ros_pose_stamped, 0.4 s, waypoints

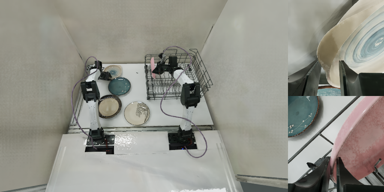R 525 -115 182, 49 79 -37, 72 -60 -33, 7. L 583 303 19, 41 -8 -91, 90 -15 42, 25. Camera -182 2 952, 51 -3 -86, -3 -100 2
right_pose: {position: {x: 0.5248, y: -0.1155, z: 0.1821}, orientation: {x: -0.785, y: -0.265, z: -0.430, w: 0.359}}
right_gripper: {position: 0.0065}
left_pose: {position: {x: 0.5831, y: 0.3034, z: 0.0192}, orientation: {x: 0.746, y: 0.631, z: 0.134, w: 0.168}}
left_gripper: {position: 0.0252}

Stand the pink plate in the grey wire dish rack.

right_gripper: {position: 0.0000}
left_pose: {position: {x: 0.5822, y: 0.3033, z: 0.0179}, orientation: {x: 0.746, y: 0.631, z: 0.133, w: 0.167}}
left_gripper: {position: 0.0215}
